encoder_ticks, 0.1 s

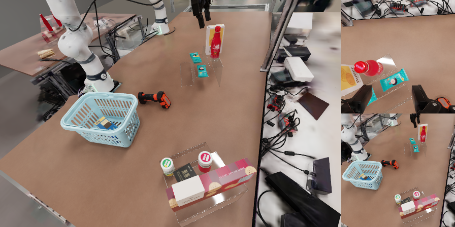R joints 24 9 -3 -97 -7 121 29, 642 221 375, 26 -2 -97, -7 -100 0, 64. Camera 841 -541 643, -36 56 -75, 91 41 -13
2322,2148,2014,940,1967,3420,2376,64

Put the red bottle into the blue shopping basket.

2337,2229,2028,1044,1976,3374,2388,64
